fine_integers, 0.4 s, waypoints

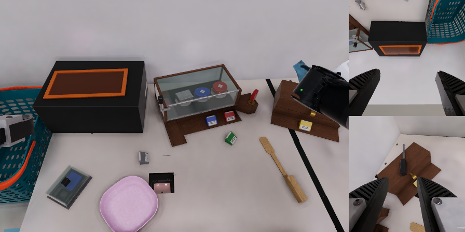R 370 -385 339, 53 -59 -61, -84 -43 -32, 47. L 213 289 476, 77 -2 -64, 3 100 1, 96. Camera -15 15 752, 63 -4 -77, -6 -100 0
37049,-38470,33902,21571,-15538,12888,4672,21276,28872,47646,356,22597,-81,9580

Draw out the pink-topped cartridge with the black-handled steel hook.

45024,-44200,28814,21991,-13226,9429,4784,21277,28868,47646,356,22598,-84,9580
